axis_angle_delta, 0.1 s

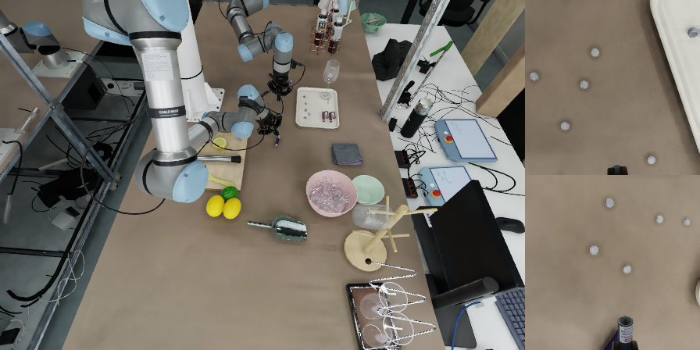R 424 -219 53, 39 24 -89, 78 43 46, 12. L 435 -3 74, 0 1 -100, 93 -36 0, 7. Camera 417 -1132 1011, -3 57 -82, 100 6 0

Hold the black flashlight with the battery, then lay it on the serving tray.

right position: -1.8 6.8 3.3; rotation: 0.89 0.14 -0.42 25.1; gripper: 0.0
left position: 0.0 0.0 0.0; rotation: -0.96 0.10 0.28 0.1; gripper: 0.0
